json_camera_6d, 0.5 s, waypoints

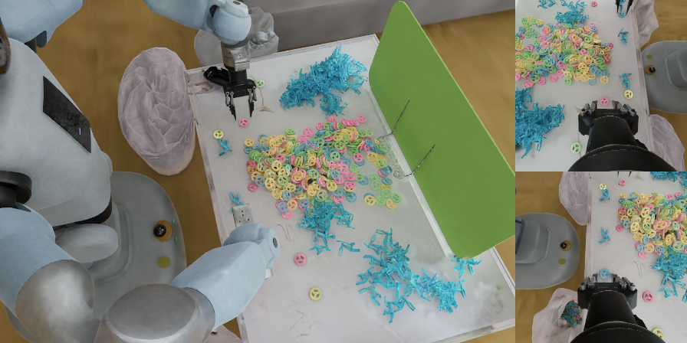R -30 196 1017, -6 18 98, 97 -21 10, 40. L -44 -168 1184, 7 70 71, -97 21 -11, 45. Camera 1005, 0 -46 -89
{"right": {"position": [-0.030, 0.196, 1.017], "rotation": [-0.220, -0.961, 0.167, 0.973, -0.206, 0.101], "gripper": 0.040}, "left": {"position": [-0.044, -0.168, 1.184], "rotation": [0.223, 0.688, -0.691, -0.972, 0.206, -0.109], "gripper": 0.045}}

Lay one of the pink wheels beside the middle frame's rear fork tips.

{"right": {"position": [-0.030, 0.196, 1.017], "rotation": [-0.221, -0.961, 0.168, 0.973, -0.207, 0.102], "gripper": 0.041}, "left": {"position": [-0.045, -0.159, 1.202], "rotation": [0.223, 0.687, -0.692, -0.972, 0.207, -0.108], "gripper": 0.046}}
